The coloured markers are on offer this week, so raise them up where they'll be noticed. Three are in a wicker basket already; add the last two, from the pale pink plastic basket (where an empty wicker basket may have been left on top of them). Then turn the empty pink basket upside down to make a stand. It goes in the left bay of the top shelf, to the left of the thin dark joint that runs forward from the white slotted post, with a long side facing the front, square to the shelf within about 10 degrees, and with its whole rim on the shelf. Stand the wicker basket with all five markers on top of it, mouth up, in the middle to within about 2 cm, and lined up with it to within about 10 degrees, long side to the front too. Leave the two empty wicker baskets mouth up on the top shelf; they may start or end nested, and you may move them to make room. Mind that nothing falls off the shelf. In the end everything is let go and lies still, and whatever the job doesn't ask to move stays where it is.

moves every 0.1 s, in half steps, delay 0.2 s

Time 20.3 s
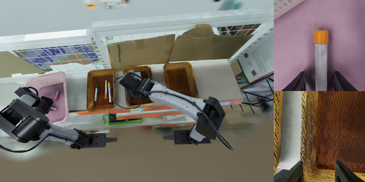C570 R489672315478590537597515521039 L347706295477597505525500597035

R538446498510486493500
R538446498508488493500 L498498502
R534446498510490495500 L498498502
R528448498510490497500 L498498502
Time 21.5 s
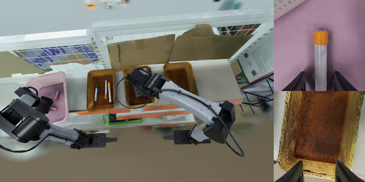C570 R500664315485591538595503530039 L347706295477597505525500597035

R510468497506496502500
R510470495506496502500
R506472496506496502500
R504482498
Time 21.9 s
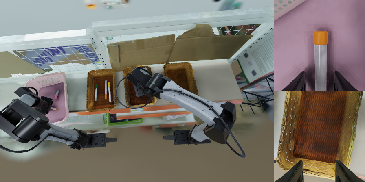C570 R500662315484591539595503531039 L347706296477597505525500597035

R502494500
hold
hold
hold
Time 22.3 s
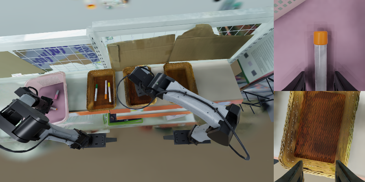C570 R501659315483590541594503533039 L347706296477597505525500597035

L500498500500500500465
L500500500500500500465
L500500500500500500489
L500500500500500500489
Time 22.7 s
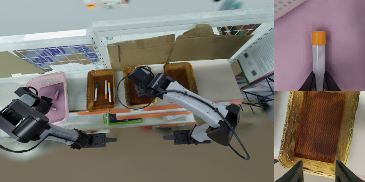C570 R501659315483590541594503533039 L347706296477597505525500597012

L500500500500500500489
L504454500
L508406502
L511368513504504506490
L511342525511508513490
L542364531511522513490
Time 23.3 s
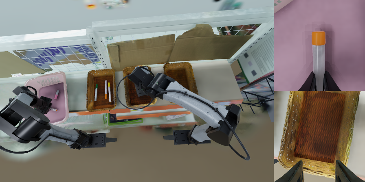C570 R501659315483590541594503533039 L350697293483599501525503597012

L574392535509534511490
L590436532508542506490
L588460529506544506490
L579484517504538504490
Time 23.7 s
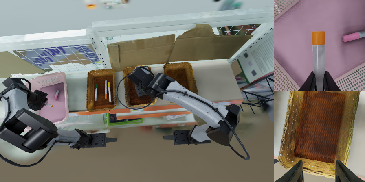C570 R501659315483590541594503533039 L359679298480598507537501593012

L588504507498538500490
L590508506498540498490
L582506507498536500490
L584506507500536500490
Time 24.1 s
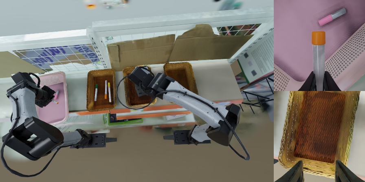C570 R501659315483590541594503533039 L371677302480597513555500583012

L590508506500538500490
L582508503500536500490
L582506505500536500490
L586508505498538500490
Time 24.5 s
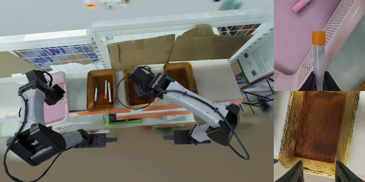C570 R501659315483590541594503533039 L384677305483597517570500571012

L580510501498534500490
L580510499498536500490
L584510501498538500490
L576508501498534500490
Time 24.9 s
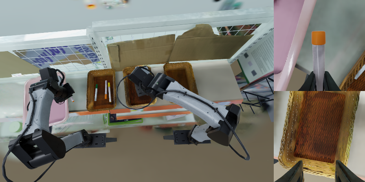C570 R501659315483590541594503533039 L396677309486597519582500557012

L578510499498534500490
L580512499500536500490
L574512497500534500490
L572520500500532500490
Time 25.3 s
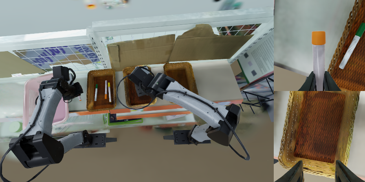C570 R501659315483590541594503533039 L409678311490597521592500540012

L576530505500534500490
L576538503498534500490
L560562496494526500490
L547582491494520502490
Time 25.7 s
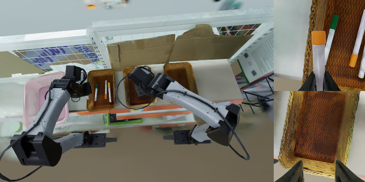C570 R501659315483590541594503533039 L421679314495597525597499523012

L539588486492516502490
L527568480492512502490
L515560481494506502490
L509556483
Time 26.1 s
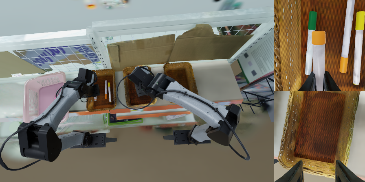C570 R501659315483590541594503533039 L428690316497597525599500514012

L507558480494502502490
L505552476492502502490
L505544480494502502490
L505538480
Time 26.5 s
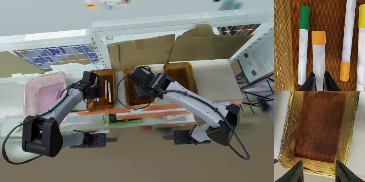C570 R501659315483590541594503533039 L429697316497597525599499513012

L505534480
L503534480
L503534480
L503534478
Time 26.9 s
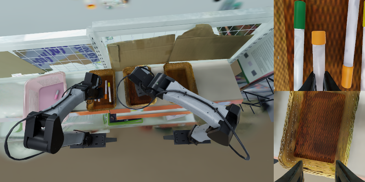C570 R501659315483590541594503533039 L429700317498597525599499512012

L503528478
L501520478
L501516480
L501516480
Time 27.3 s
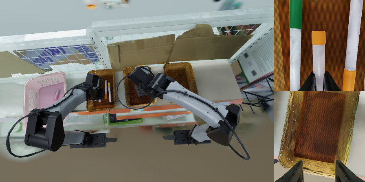C570 R501659315483590541594503533039 L430703316498597525599500512012

L501516480
L501516480
L501510486
L500504494
hold
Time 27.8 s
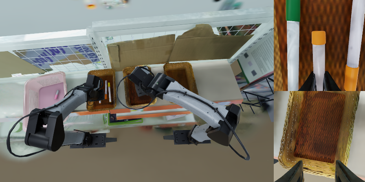C570 R501659315483590541594503533039 L430704314497597523599500512012

hold
hold
hold
hold
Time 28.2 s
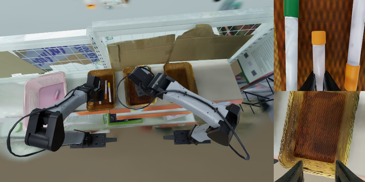C570 R501659315483590541594503533039 L430705314497597523599500512012

L498498500500500500523
L498498500500500500523
L500498500500500500517
hold
hold
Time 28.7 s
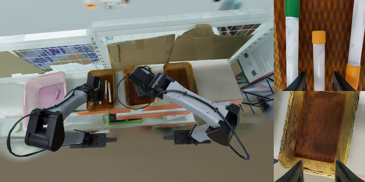C570 R501659315483590541594503533039 L430705314497597523599500512033

hold
L498452498
L498404494
L489362513510500497500
L478344537520502495500
L452384529516504497500
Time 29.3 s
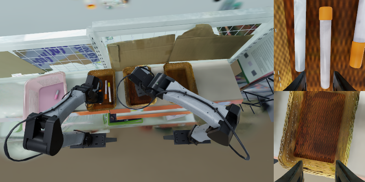C570 R501659315483590541594503533039 L429695309496599516599502512033

L432424526512508497500
L425448517508512496500
L451462515506516496500
L451468519508518496500
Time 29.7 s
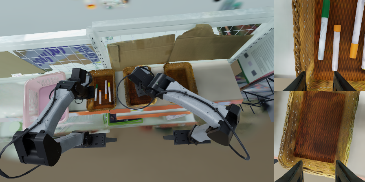C570 R501659315483590541594503533039 L418682310495598519599502515033

L441474518508518496500
L423476517508516496500
L445480517506518496500
L445486517504520496500
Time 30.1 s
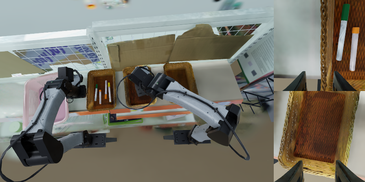C570 R501659315483590541594503533039 L407680311496598521599502513033

L437490518504518496500
L419490517504516498500
L441488518506516498500
L441486518506518498500
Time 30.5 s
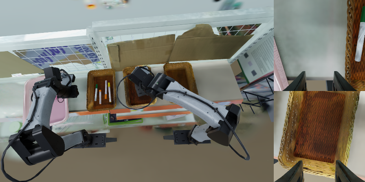C570 R501659315483590541594503533039 L396680311497598520600502509033

L433486520506518496500
L415488519506516496500
L439490516506516496500
L439490516506518498500
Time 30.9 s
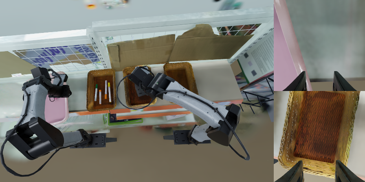C570 R501659315483590541594503533039 L384680311497598520600501506033

L431488518508518498500
L413488519508516498500
L435490516506514496500
L435494516506514496500
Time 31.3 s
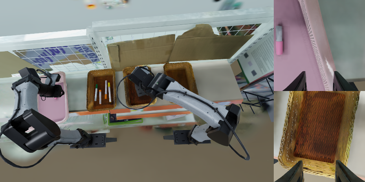C570 R501659315483590541594503533039 L373680312498598520600501502033

L429498518508514496500
L417500517508514498500
L435500514506512498500
L457512517508512498500
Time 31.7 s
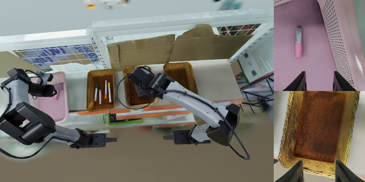C570 R501659315483590541594503533039 L362681313500598520600501498033

L471520518508510498500
L477528519508508496500
L481528513506506496500
L485526511506504496500
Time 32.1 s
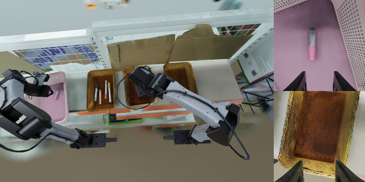C570 R501659315483590541594503533039 L357684314499598521600502495033

L490524507504504494500
L492528504502502492500
L492530502502502492500
L492528502504502492500
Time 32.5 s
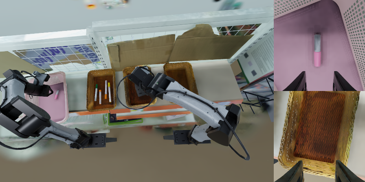C570 R501659315483590541594503533039 L355687316499598522600503494033

L494526502504504492500
L498522500502504492500
L500518500502502492500
L500516500502502492500
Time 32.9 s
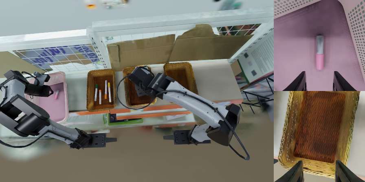C570 R501659315483590541594503533039 L354689316499598522600503493033

L500514500502502492500
L500514500502502494500
L500514500502502494500
L500510500502502494500
L502508498
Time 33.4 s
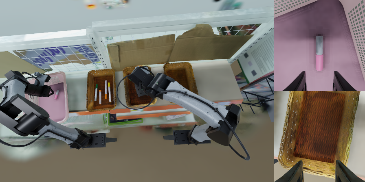C570 R501659315483590541594503533039 L353690316500598522600502493033

hold
hold
hold
hold
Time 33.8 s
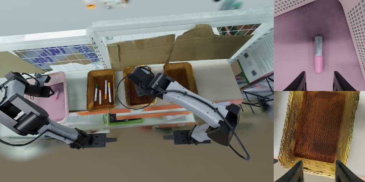C570 R501659315483590541594503533039 L354691316502597523600500492033

hold
L498524502
L498544502
L500554500
L504538498
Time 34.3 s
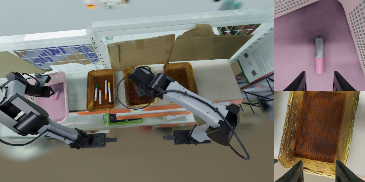C570 R501659315483590541594503533039 L353693317501597524600501492033

L502528500
L500524504
L502526504
L504526502
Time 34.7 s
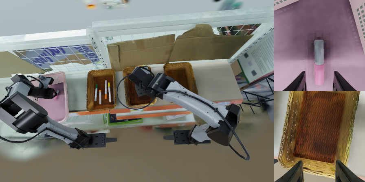C570 R501659315483590541594503533039 L353700317502597524600500492033

L504520504
L504518504
L504518506
L506518506
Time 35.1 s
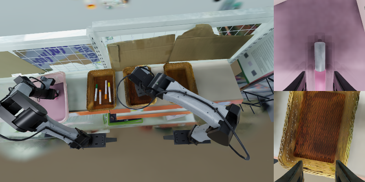C570 R501659315483590541594503533039 L353703317502597523600500492033

L506514504
L506508504
L506504506
L504502506
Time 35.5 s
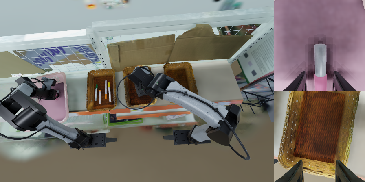C570 R501659315483590541594503533039 L353706317502597523600500492033

L506502506
L506500506
L504500504
hold
L502500502500500500467
L502500502500500500467
L502500502500500500488
L502500502500500500488
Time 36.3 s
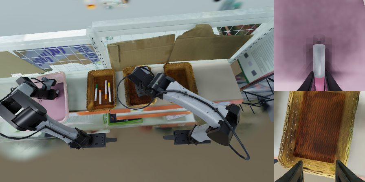C570 R501659315483590541594503533039 L353706317502597523600500493013

L500500502500500500488
L504454502
L506408502
L511364513504500504490
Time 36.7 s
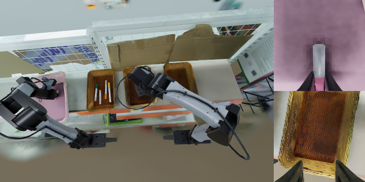C570 R501659315483590541594503533039 L354706317503597522600498493013

L500328532513500515490
L492358532517498519490
L522386533515496517490
L560406528507492510490
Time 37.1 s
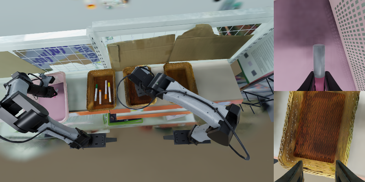C570 R501659315483590541594503533039 L359689317506598520600495492013

L582422531507490508490
L578436529509486509490
L573460517506484506490
L546478507502486504490
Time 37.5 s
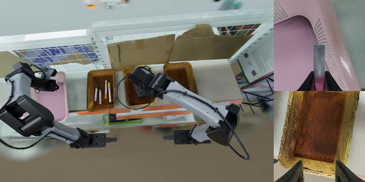C570 R501659315483590541594503533040 L372680323504597522600498492013

L548480507504486504490
L555480511504486506490
L573476515506486506490
L549476511506488506490
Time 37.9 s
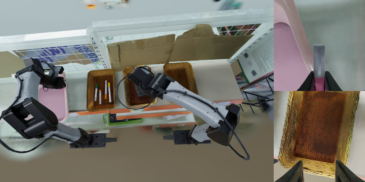C570 R501659315483590541594503533040 L382680325504598521600497496013

L546476509506484506490
L551478511506484506490
L569480514506486506490
L548478509506486504490
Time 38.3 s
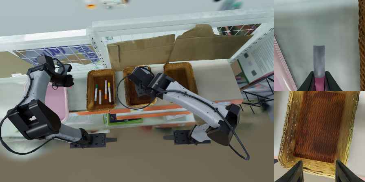C570 R501659315483590541594503533040 L394681328502598521600498499013

L545478511506484504490
L551478513508484506490
L567480518508486506490
L545480511506488504490
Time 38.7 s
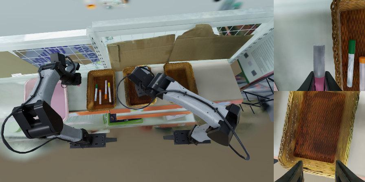C570 R501659315483590541594503533040 L405681331501598520600498502013

L541486513506484504490
L547494517506484504490
L565500522506486504490
L543502515504488504490
